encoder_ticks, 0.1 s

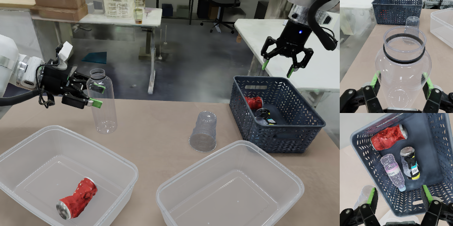R joints 8 10 -8 -97 9 109 18, 624 -365 219, 2 13 -99, -31 -94 -13, 78. L joints -40 3 40 -131 -78 110 133, 524 196 158, 7 -91 -41, -100 -8 1, 69. Camera -83 20 573, 79 -5 -61, -1 -100 6
2143,2167,1954,948,2150,3284,2258,78,1588,2079,2507,558,1160,3297,3562,69

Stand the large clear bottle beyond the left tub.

2150,2143,1952,874,2105,3377,2242,77,1592,2098,2508,558,1148,3286,3579,30
